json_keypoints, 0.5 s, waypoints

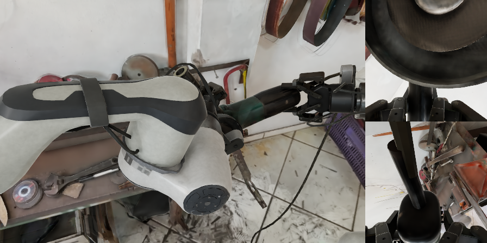R 452 -320 310, 47 82 -32, -39 -14 -91, 70. L 462 -69 392, 92 -18 -36, -4 85 -52, 33. Camera -5 65 926, 58 -13 -81, -21 -98 0
{"right": {"points": [395.4, -418.1, 348.7, 469.4, -313.5, 351.1, 434.7, -325.7, 269.0]}, "left": {"points": [351.8, -47.7, 434.9, 460.7, -46.6, 378.0, 462.6, -91.9, 405.6]}}

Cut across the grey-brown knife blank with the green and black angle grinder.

{"right": {"points": [465.0, -363.7, 374.3, 525.9, -263.0, 339.7, 497.1, -272.8, 298.5]}, "left": {"points": [423.6, 11.2, 458.2, 520.8, -6.1, 389.3, 523.1, -23.4, 399.9]}}
